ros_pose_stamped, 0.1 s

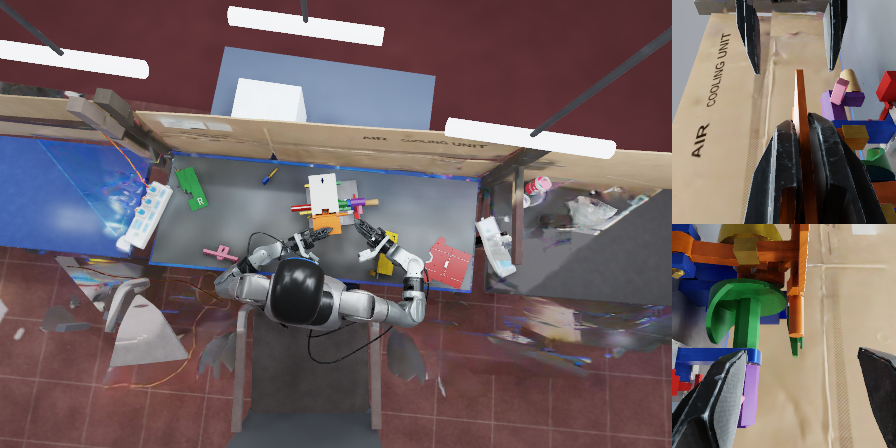R 242 -112 124, 50 87 -6, 6 3 100, 55. L 206 -32 124, 50 -87 -1, 0 0 -100, 4. Camera 55 -72 1270, 15 2 -99, 15 -99 0
right_pose: {position: {x: 0.2416, y: -0.1123, z: 0.1236}, orientation: {x: 0.200, y: 0.698, z: 0.667, w: 0.166}}
right_gripper: {position: 0.0555}
left_pose: {position: {x: 0.2062, y: -0.0319, z: 0.1236}, orientation: {x: -0.184, y: 0.685, z: -0.681, w: 0.183}}
left_gripper: {position: 0.0039}

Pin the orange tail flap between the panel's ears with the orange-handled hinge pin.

right_pose: {position: {x: 0.2589, y: -0.1368, z: 0.1320}, orientation: {x: 0.290, y: 0.719, z: 0.616, w: 0.139}}
right_gripper: {position: 0.0597}
left_pose: {position: {x: 0.2064, y: -0.0318, z: 0.1238}, orientation: {x: -0.185, y: 0.684, z: -0.681, w: 0.183}}
left_gripper: {position: 0.0000}
